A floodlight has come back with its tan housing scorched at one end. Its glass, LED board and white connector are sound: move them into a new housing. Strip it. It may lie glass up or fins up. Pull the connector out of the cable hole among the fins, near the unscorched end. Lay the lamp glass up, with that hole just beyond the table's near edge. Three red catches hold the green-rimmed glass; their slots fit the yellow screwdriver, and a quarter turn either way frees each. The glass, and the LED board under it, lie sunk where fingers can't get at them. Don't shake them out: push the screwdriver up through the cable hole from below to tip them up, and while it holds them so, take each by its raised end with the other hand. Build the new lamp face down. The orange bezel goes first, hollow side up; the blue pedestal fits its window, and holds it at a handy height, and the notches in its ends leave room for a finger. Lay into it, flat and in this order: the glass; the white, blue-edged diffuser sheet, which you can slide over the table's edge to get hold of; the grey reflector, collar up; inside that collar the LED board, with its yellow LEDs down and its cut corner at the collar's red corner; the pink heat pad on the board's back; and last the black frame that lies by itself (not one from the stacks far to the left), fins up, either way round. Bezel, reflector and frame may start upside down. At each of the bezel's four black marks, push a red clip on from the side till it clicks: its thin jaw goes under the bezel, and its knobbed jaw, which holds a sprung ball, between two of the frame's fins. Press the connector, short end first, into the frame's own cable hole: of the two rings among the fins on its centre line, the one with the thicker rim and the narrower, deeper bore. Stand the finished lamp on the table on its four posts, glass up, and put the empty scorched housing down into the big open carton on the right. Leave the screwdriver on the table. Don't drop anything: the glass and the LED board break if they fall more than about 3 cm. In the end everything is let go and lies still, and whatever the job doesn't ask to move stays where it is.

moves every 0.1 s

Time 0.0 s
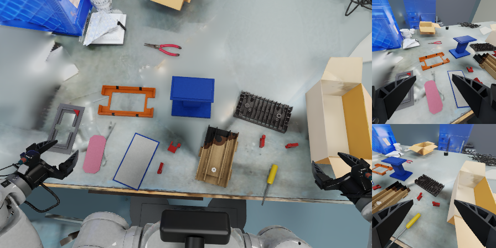C572 R610699286477558578596498529089e592667164 L402698299536558573590498457090e411701192

L509499505500504500500
L517498510500509500500
L532495518501517500500e474484509
L541493524501522500500e465478515
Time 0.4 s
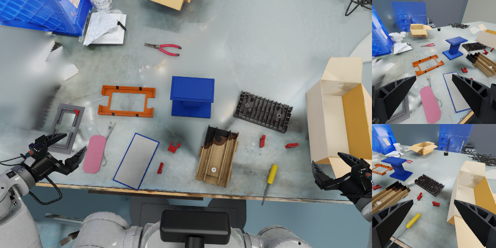C572 R610699286477558578596498529089e592667164 L409697303545556569584499446090e407699194

L552495528500527501500
L559493532500530501500
L564491533501529500500e456469550
L565491532502527499500e461463552
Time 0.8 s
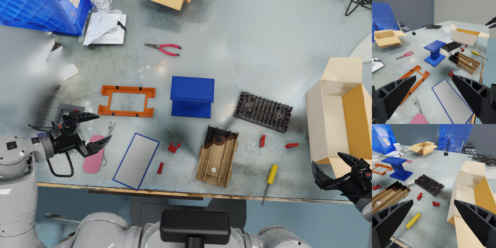C572 R610699286477558578596498529089e592667164 L437694315571555544553499415090e390688213

L567495525502520499500
L568494521502515498500
L572495513503508497500
L571496509504502497500
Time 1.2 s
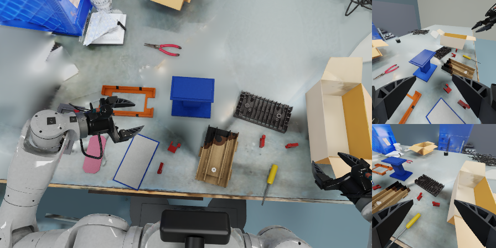C572 R610699286477558578596498529089e592667164 L464693322579551534540499408090e383679230

L574500499503503498500
L573502494503505499500
L571506489503512504500
L572507486503518508500
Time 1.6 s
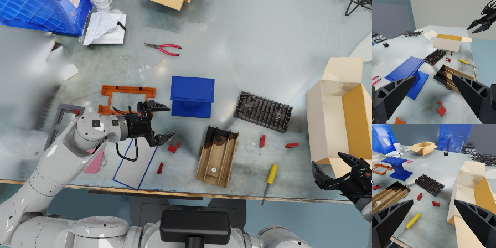C572 R610699286477558578596498529089e592667164 L492697318581552527531501405090e386681245

L571508484505526512500
L573509480505533513500
L566511480505534515500
L560512481505532515500
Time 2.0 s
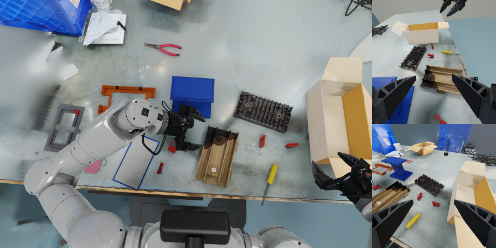C572 R610699286477558578596498529089e592667164 L514704310576565499493507401090e400686271

L554513480506531514460
L551513478508531513460e556473555
L541514474513531510460
L532515472518530506469
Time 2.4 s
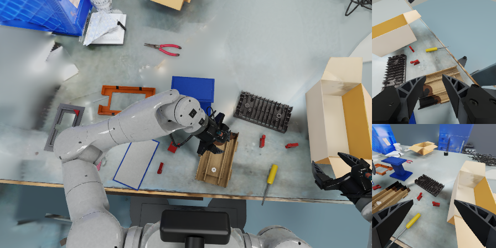C572 R610699286477558578596498529089e592667164 L534712298556580478445516418040e423677292

L522520471518530505482
L516523470517531506493
L509525473516530508500
L504527477516530509500
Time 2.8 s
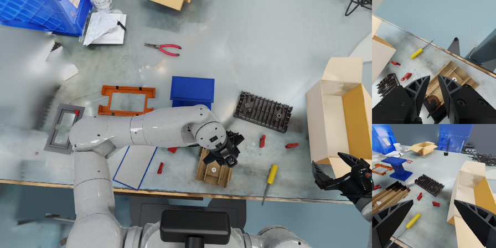C572 R610699286477558578596498529089e592667164 L539721287539589478415526455028e435671298

L497529482516530510500
L491529485516530511500e526475510
L485529492515529513500e524471509
L480528499515528514500
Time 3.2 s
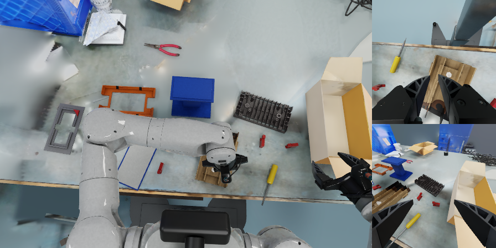C572 R610699286477558578596498529089e592667164 L534734282517598487402517500028e445663301

L479523503513524513500
L480519504511521511500
L485513505508515508500e515474502
L489509503505511506500e514471502
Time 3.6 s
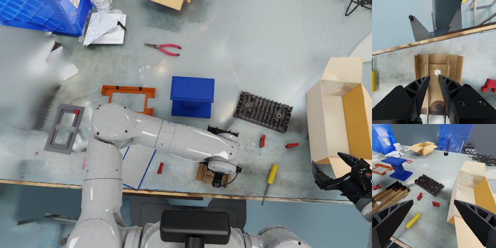C572 R610699286477558578596498529089e592667164 L528741284502600497404503527028e451657302

L493503505504506504500
L498501502
hold
hold
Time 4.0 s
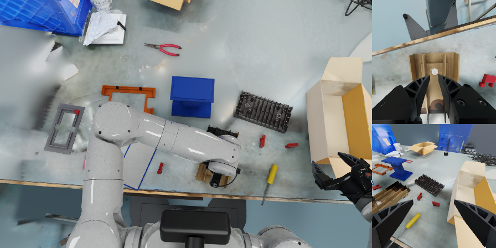C572 R610699286477558578596498529089e592667164 L527741284500600500405500530028e453653302

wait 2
L499507501
L499514501
L499518501
L499519500e505500500
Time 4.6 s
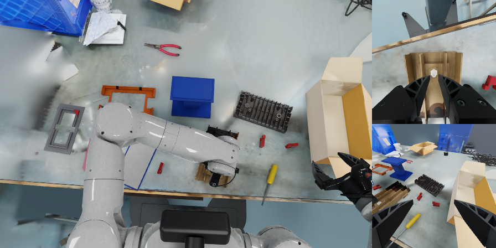C572 R610699286477558578596498529089e592667164 L526747285500600500405500530028e453655302

L499515499e506497500
L498509500
L500507501
L501508501
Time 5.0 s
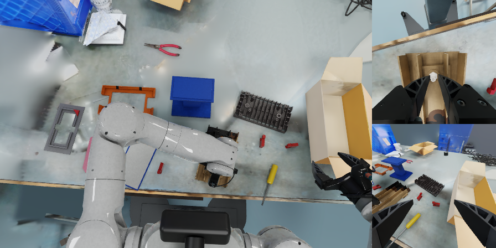C572 R610699286477558578596498529089e592667164 L526751285500600500405500530028e455654302

L501505499500499500471
L500502498500499500471
L500501499500500500485
L500501499500500500485
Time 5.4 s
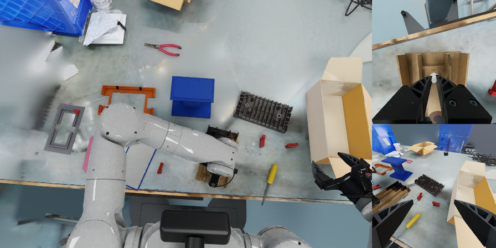C572 R610699286477558578596498529089e592667164 L526751285500600500404500529016e455655301

L500501499500500500485
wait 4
L500497499
L500495499
L500491500
L500488501
L500479502
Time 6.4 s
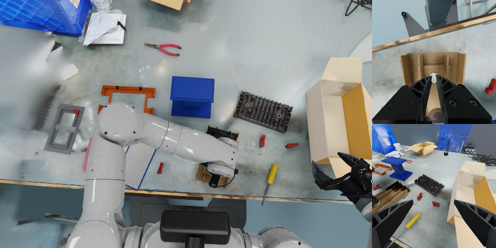C572 R610699286477558578596498529089e592667164 L526748285499600500404499529016e454653301

L499472503
L490467511500496499490e484473498
L481465519501492499490e474470497
L471474530502488500490
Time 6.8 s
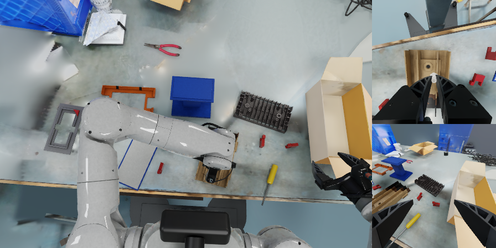C572 R610699286477558578596498529089e592667164 L521737289500600500402500522016e447645301

L465484532501486500490
L461506534501485500490
L460522534501485500490
L467533525500487500490
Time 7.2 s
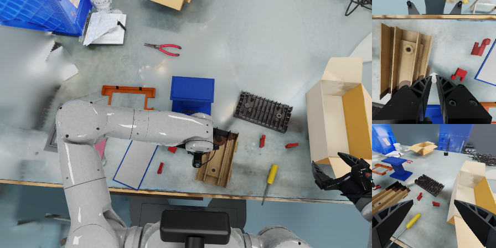C572 R610699286477558578596498529089e592667164 L507740302500600501400500503016e434645299

L475536519499490500490
L484532511499494500490
L489527507499496500490
L495519503
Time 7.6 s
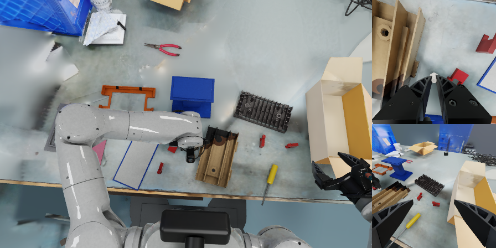C572 R610699286477558578596498529089e592667164 L501752307500600500400500495016e431651299

L497514501
L500510500
L500508500
L501505500500500500514
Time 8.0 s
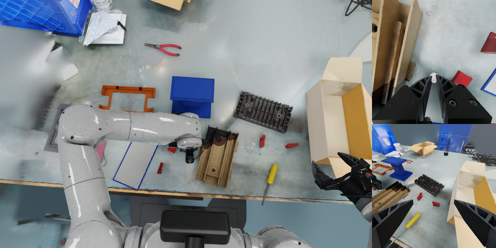C572 R610699286477558578596498529089e592667164 L501756307500600500400500495016e431653299

L500502501500500500513
L500501500500500500510
hold
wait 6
L500491501
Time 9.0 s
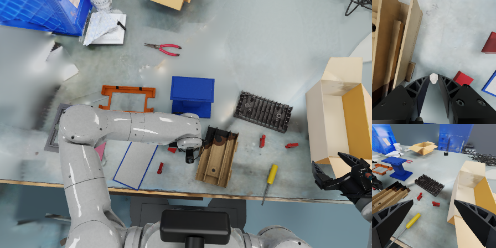C572 R610699286477558578596498529089e592667164 L501756307500600500400500495027e431653299

L500482501
L497473503500498500500
L494470504500496499500
L479476512499488497500
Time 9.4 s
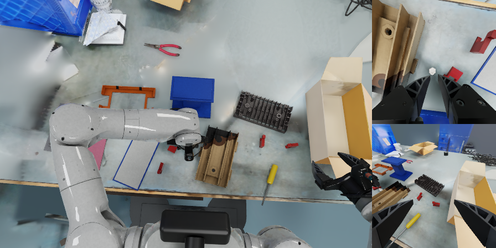C572 R610699286477558578596498529089e592667164 L499746308501600499401501490027e426649297

L465482519497480496500
L449487527495472495500e449506473
L442488531495467494500e447510467
L436495531494464493500
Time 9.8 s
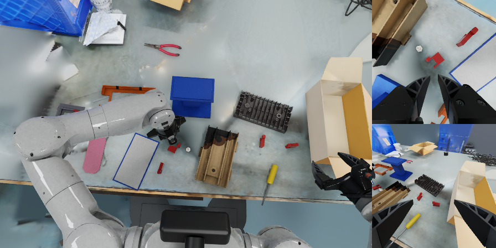C572 R610699286477558578596498529089e592667164 L480741319509599494412506453027e408650288

L435498531493464493500
L435501532493464493500
L435503533494464493500
L435508532494465493500e482516478
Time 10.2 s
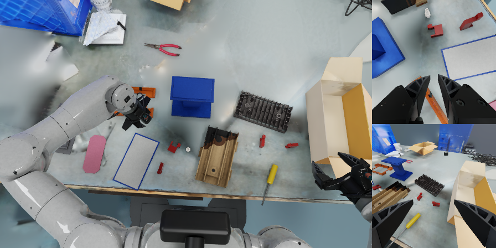C572 R610699286477558578596498529089e592667164 L455741333523597493446507416027e396653277

L436511531494465494500e488518484
L444515524493469494500
L452516521494474495500
L465513516496481497500
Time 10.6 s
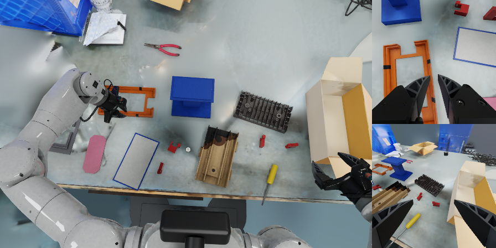C572 R610699286477558578596498529089e592667164 L434746344532595497485502401027e394658274

L477510511497487498500
L491505505499494498500
L497502501
hold
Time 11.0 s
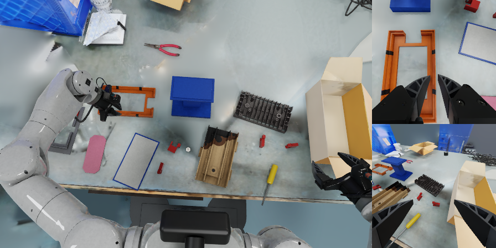C572 R610699286477558578596498529089e592667164 L430748347534594498493500400027e394659275

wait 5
L503506500
L505512500
L506515500
L505515500
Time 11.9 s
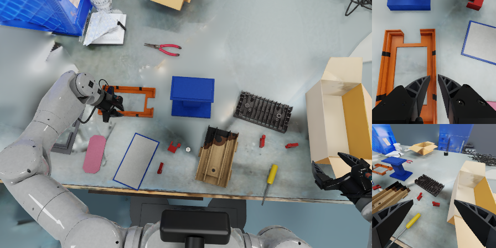C572 R610699286477558578596498529089e592667164 L432752347534594498493501400027e395661275

L504512499
L503510499
L502508499
L502508500
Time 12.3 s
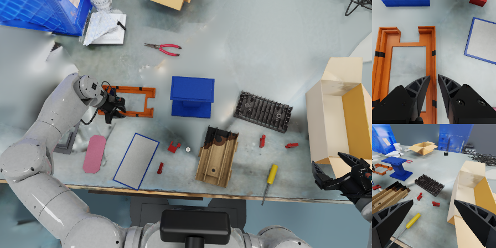C572 R610699286477558578596498529089e592667164 L433755347534594498493501400027e396662276

L502505500499500500472
L501502500499500501472
L500501499500500501485
L499501499500500501491
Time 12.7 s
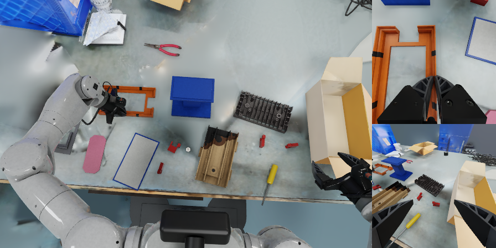C572 R610699286477558578596498529089e592667164 L434756347534594498493500400010e396663277

L499501499500500500490
L499501500500500500490
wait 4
L499493500
L499486500
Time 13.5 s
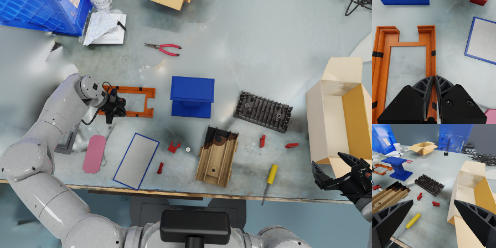C572 R610699286477558578596498529089e592667164 L433755346534594497493500400010e396662276

L503471501
L509460503
L518444505
L525435505502500498490
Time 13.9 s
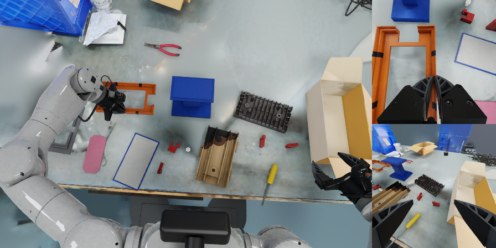C572 R610699286477558578596498529089e592667164 L437740345533594496494498400010e394657275

L531428506504500497490
L534428505504500497490e499486498
L539430504503501497490e503487504
L544434503503501497490
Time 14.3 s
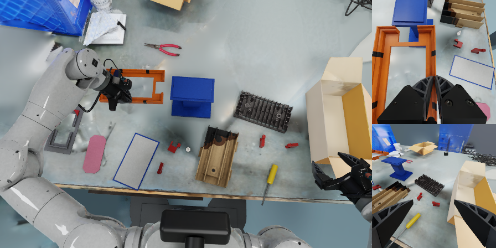C572 R610699286477558578596498529089e592667164 L450714345536593498495500400010e394651275

L552441502502501498490
L558445502502502498490
L565457502502503499490
L569467501
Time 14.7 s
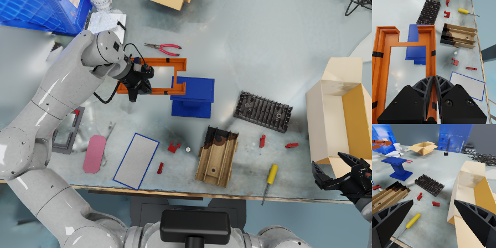C572 R610699286477558578596498529089e592667164 L472696345537593499495501400010e402645282

L568489500501503500490
L564506499500503501490
L555528498
L549540498499502501490e529511520
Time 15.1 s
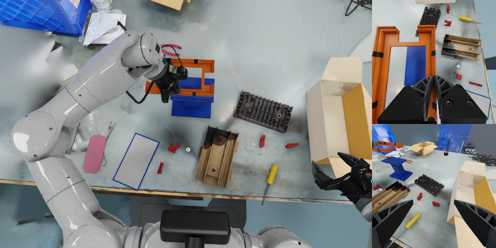C572 R610699286477558578596498529089e592667164 L496702345536593499493502400010e414645292

L535540497e523511515
L525533497499501502490
L515524499
L510520498
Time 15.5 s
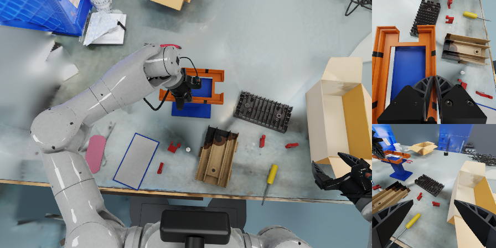C572 R610699286477558578596498529089e592667164 L504714344534594498492500400010e421649295

L504510499
L502502499
L502498500
L502498501
L502497501
L502497500
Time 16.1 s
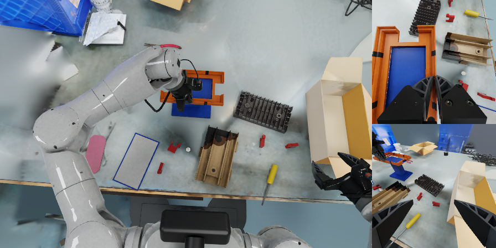C572 R610699286477558578596498529089e592667164 L505716344534594497492500400010e421651296

L501498500
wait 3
L500501500
L500503500
L500504500
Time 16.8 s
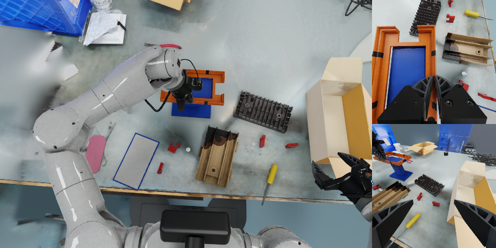C572 R610699286477558578596498529089e592667164 L505716344534594498492501400010e421651296

L499505499
L499504499
L499504499
L499504500
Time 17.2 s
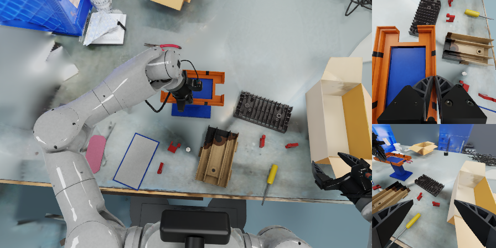C572 R610699286477558578596498529089e592667164 L505717344534594498492501400010e421651296

L499505500
L499504500500500500514e501496500
L499503500500500500514e501495500
L498501500500500501512
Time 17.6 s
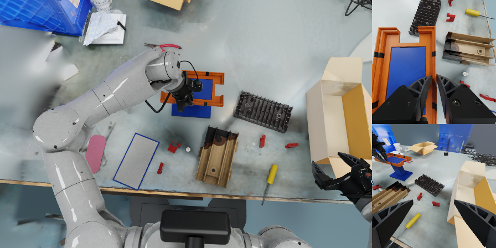C572 R610699286477558578596498529089e592667164 L505718344535594498492501400022e421650296

hold
hold
L500502499
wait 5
L497492500
L494483500
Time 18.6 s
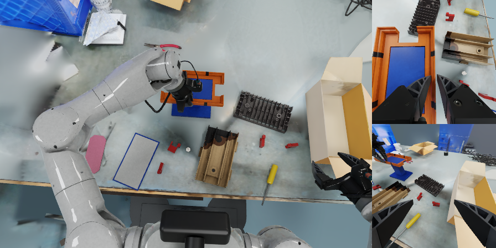C572 R610699286477558578596498529089e592667164 L505718343534594497491500400023e421650296

L494476499501503500540
L496474497502507501540
L504480491504515502536
L511486485505521503517
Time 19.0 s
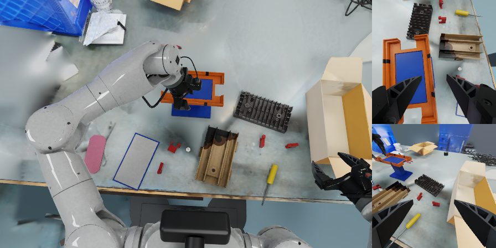C572 R610699286477558578596498529089e592667164 L504709341532595495477503403068e422644295

L519494477505528504507
L522497475506533505500
L523504473507535505500
L523509472507535505500
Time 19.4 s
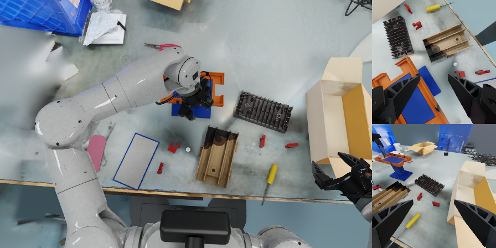C572 R610699286477558578596498529089e592667164 L512709330523597491435508424072e429640297

L523515471506535505500
L523518471506535505500
L523524471507535506500e529494506
L523528470506535506500e532495505
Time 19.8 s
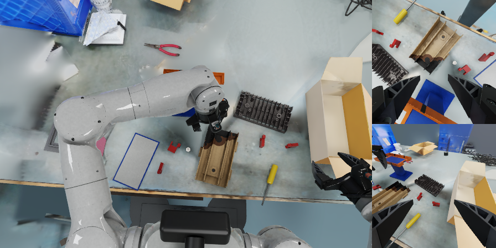C572 R610699286477558578596498529089e592667164 L520716320513599491409508460072e438639299

L523532471506535506500
L523537472506535505500
L521540473505531504500
L518539475504527504500
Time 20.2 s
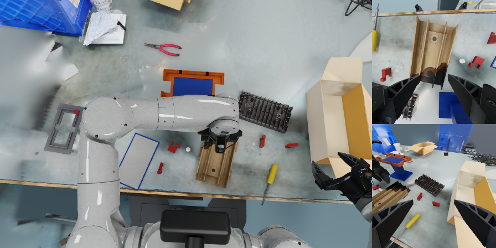C572 R610699286477558578596498529089e592667164 L528730310503600497400503507072e451641301

L513530481503520503500
L509523486502514502500
L504512493501507501500
L502504496
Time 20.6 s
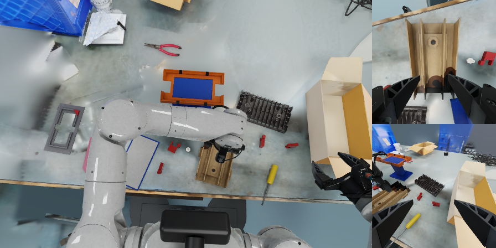C572 R610699286477558578596498529089e592667164 L531739304499600501404499528072e458645301

hold
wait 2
L500508500
L500517500
L499523499
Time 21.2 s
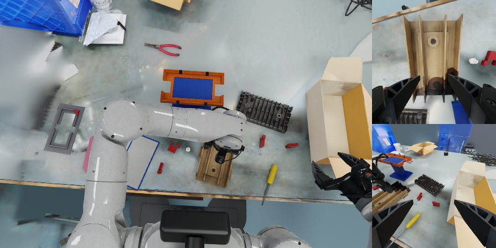C572 R610699286477558578596498529089e592667164 L532742304500600501404499528072e459646301

L500524498
L500519499
L500514499
L500510500
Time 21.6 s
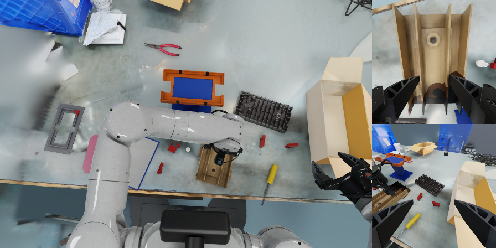C572 R610699286477558578596498529089e592667164 L532749304499600501404499529072e460650301

L500510500
L500506500499499500460
L500503500499499500460e498506500
L500500500500500500460
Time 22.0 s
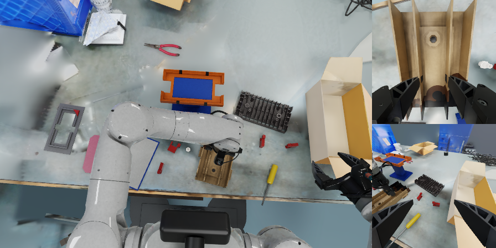C572 R610699286477558578596498529089e592667164 L532752304499600500404499528059e460652301

L500500500500500499460
L500500500500500499460
hold
hold
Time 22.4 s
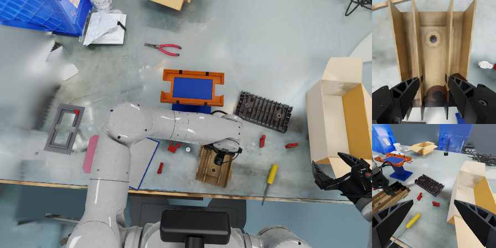C572 R610699286477558578596498529089e592667164 L532751304500600500404500528059e460652301

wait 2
L500494500
L500487500
L501474500500500498490
L503463502500500496490
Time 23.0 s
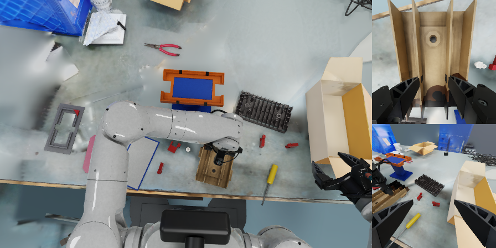C572 R610699286477558578596498529089e592667164 L531746303501600499404502528059e456650301

L503464501497500488490
L504468500495501481490e452500499
R495499499499499504470 L502467500493501475490e437510494
R491498498499498509470 L504464497491500470490
